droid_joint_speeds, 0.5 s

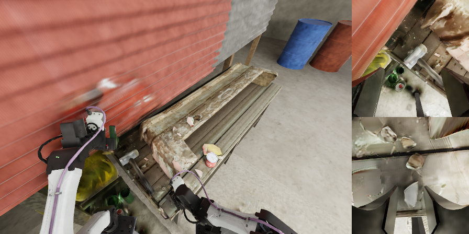R joints 59 62 13 4 10 10, 147 -51 18, 50 50 -70, 71 -70 0, 39. L joints 16 58 75 -50 14 9, 278 291 323, 85 -1 -53, -2 -100 0, 87. Camera -86 -47 869, 70 5 -71, 8 -100 1

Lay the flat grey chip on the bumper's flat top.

[0.00, 0.00, 0.00, 0.01, 0.00, 0.00, 0.96, 0.00, 0.00, 0.00, 0.00, 0.00, 0.00, 0.00]
